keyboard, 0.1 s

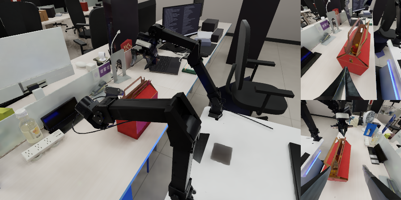R -59 392 842, -42 44 -79, -91 -13 40, 75. L -139 476 588, 15 44 89, 98 3 -18, 0. Camera 688, 0 59 81, 100 0 0

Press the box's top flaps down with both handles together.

R> a2 f4 s24 i4 e1 l3
